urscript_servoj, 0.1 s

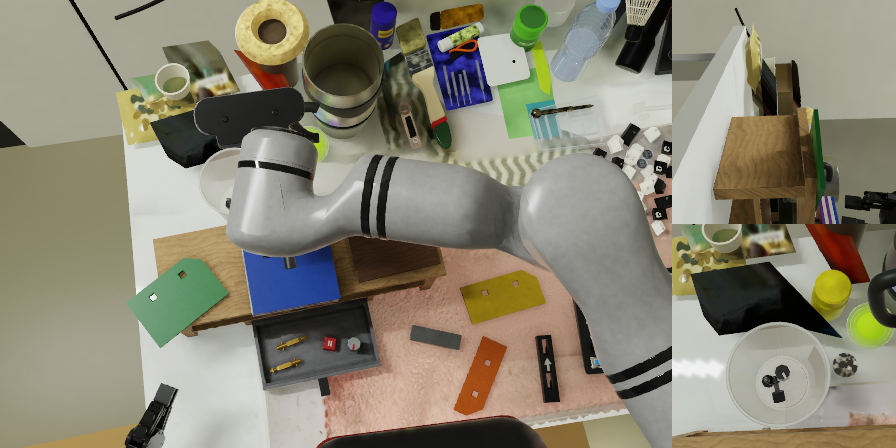R joints 106 105 -148 -50 -90 -73 -111, 370 69 160, 20 4 -98, 5 -100 -3, 39. L joints 177 109 67 35 58 -120 95, 192 227 102, 88 -48 -1, 0 -2 100, 14. Camera 126 36 989, 27 -4 -96, -14 -99 0
servoj([1.8541, 1.8358, -2.5784, -0.8737, -1.5783, -1.2767, -1.9286]) # right
rq_move(99) # right
servoj([3.0882, 1.9017, 1.1741, 0.6095, 1.0104, -2.0975, 1.6533]) # left
rq_move(198) # left

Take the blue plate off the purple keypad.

rq_move(95) # right
servoj([2.9510, 1.9323, 1.2272, 0.8620, 1.0767, -2.1491, 1.8518]) # left
rq_move(194) # left
